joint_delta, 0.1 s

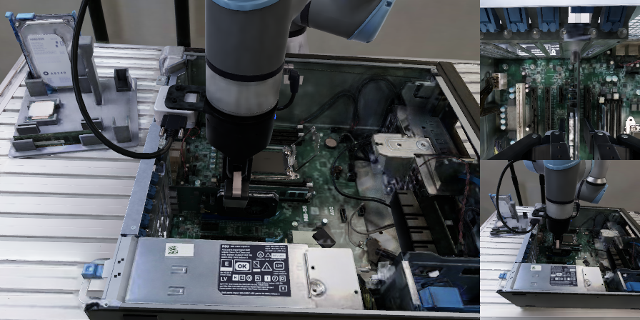R joints 60 -85 126 -131 -90 -118, 441 -98 83, -1 -1 -100, -100 3 1, 25. Camera 764 -118 497, -68 5 -73, 2 100 5

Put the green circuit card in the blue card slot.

R502473480547500502511
